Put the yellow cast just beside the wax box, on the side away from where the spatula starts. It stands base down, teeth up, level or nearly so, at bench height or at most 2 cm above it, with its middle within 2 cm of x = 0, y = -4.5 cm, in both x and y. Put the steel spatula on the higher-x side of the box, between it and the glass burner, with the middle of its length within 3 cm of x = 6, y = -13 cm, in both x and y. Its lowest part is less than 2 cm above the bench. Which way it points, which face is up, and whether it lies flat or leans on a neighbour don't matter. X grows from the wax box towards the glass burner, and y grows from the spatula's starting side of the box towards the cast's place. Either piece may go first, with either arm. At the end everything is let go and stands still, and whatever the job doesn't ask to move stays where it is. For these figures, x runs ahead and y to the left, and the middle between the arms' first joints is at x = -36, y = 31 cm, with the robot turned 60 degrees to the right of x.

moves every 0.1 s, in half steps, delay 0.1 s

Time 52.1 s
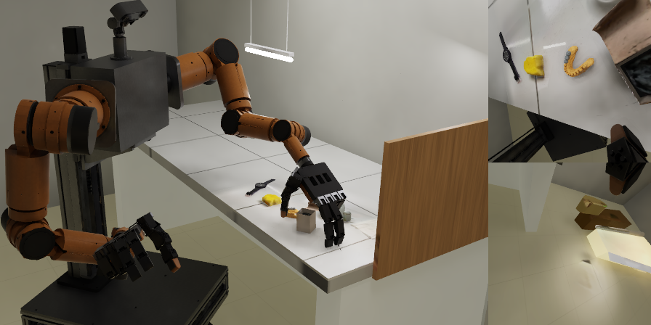C520 R448685552572564473535499594150e361675581 L545702667452585520584551481151e491648762

L495496527503502503500
L495496527503502503500
L497496527503500501500
L495498527503500501500
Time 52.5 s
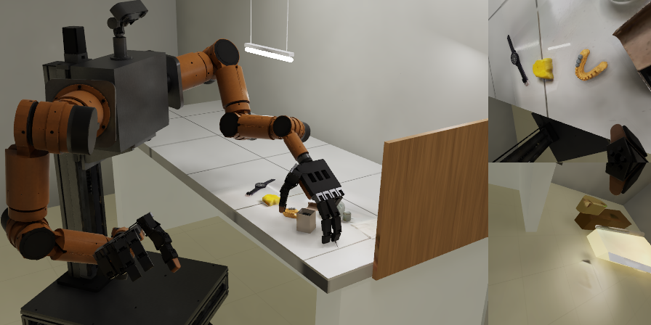C520 R448685552572564473535499594150e361675581 L544701673451584523583553482151e490651764

L495498527
L495498527503500501500
L495500527
L497500527e506522523
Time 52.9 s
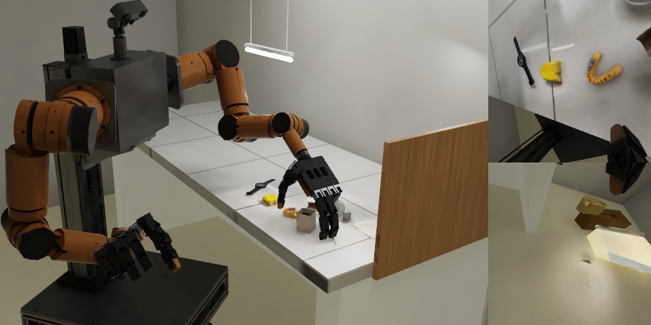C520 R448685552572564473535499594150e361675581 L543700679450583524582554483151e488654767

L497502527e507522525
L501502519
L499502515
L498500518
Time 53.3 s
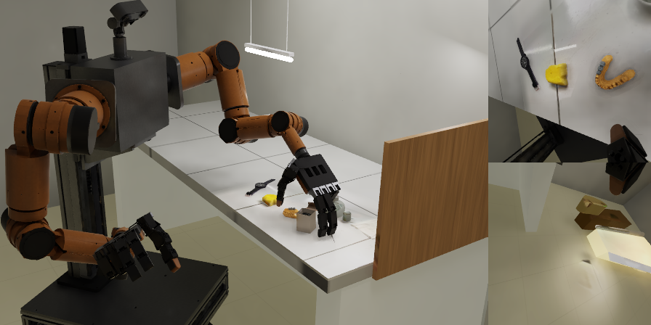C520 R448685552572564473535499594150e361675581 L543700683450583524582554483151e489658770

L497500516
L499488509
L501478502
L498462494
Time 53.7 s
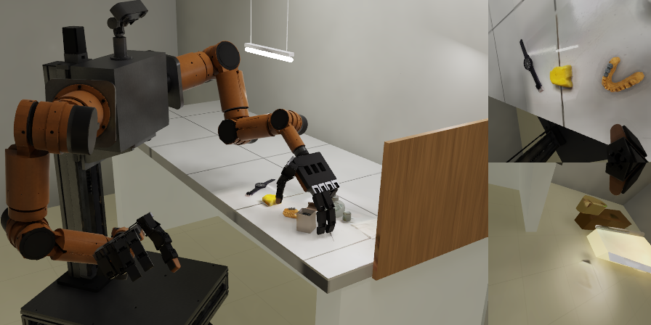C520 R448685552572564473535499594150e361675581 L542699686450583524582554483150e488659771

L492450490
L493468494
L499492498
hold
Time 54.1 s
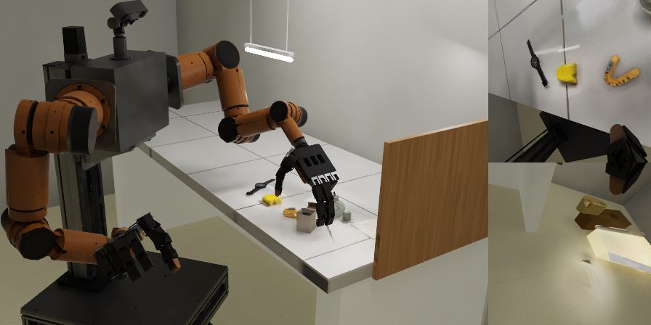C520 R448685552572564473535499594150e361675581 L541692685450583524582554483150e489656769

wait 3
L508502493500506500500
L518506485500514500500
L519506487502514499500
L519506487502514499500
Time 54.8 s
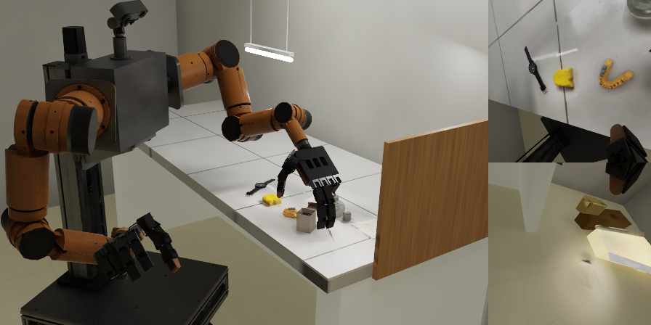C520 R448685552572564473535499594150e361675581 L543693683452583528581554477150e493654769

L520506484499516498500e548482508
L522506484499516498500e553478510
L523508487502514499500
L520506486502514499500
